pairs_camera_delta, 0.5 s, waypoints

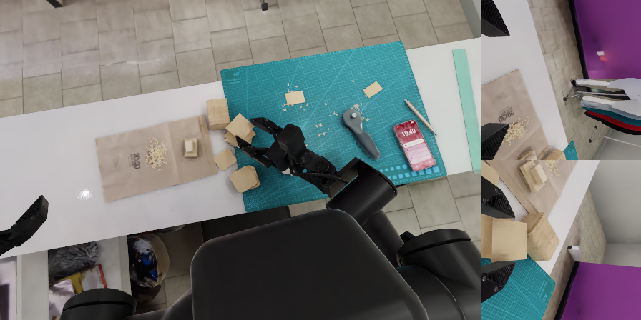R 16 -83 684, -68 -47 57, 64 -76 14, 58. L -437 57 494, 16 -68 71, 98 20 -3, 103. Camera 719, 0 -18 -98

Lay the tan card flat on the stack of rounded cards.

R: position x=+23 y=+12 z=-7 rotation rx=-0.1 ry=-2.6 rz=-15.5 grip=-4 | L: position x=+68 y=-37 z=+16 rotation rx=-0.9 ry=+1.1 rz=+9.9 grip=-24
